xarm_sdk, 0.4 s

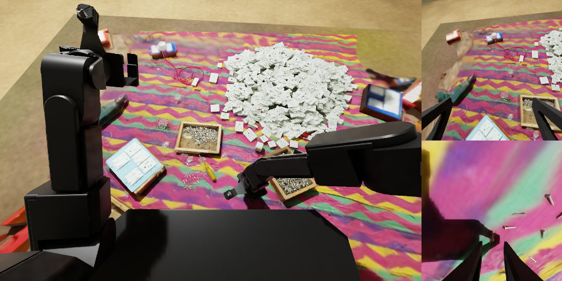R 409 -115 23, 0 0 -100, 91 42 0, 25. L 604 266 446, 83 9 -55, 1 -99 -15, 99. Base. Camera 219 24 751, 49 1 -87, 0 -100 -1
right.set_servo_cartesian([409.3, -114.6, 22.6, 179.8, 0.2, 115.1])
right.set_gripper_position(214)
left.set_servo_cartesian([603.7, 265.6, 445.6, -165.0, -55.5, -11.7])
left.set_gripper_position(846)
base.move(0.0, 0.0, 0.0)

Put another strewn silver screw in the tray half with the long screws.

right.set_servo_cartesian([406.6, -114.8, 14.5, 180.0, 0.0, 115.3])
right.set_gripper_position(218)
left.set_servo_cartesian([603.8, 265.5, 445.3, -165.0, -55.4, -11.7])
left.set_gripper_position(844)
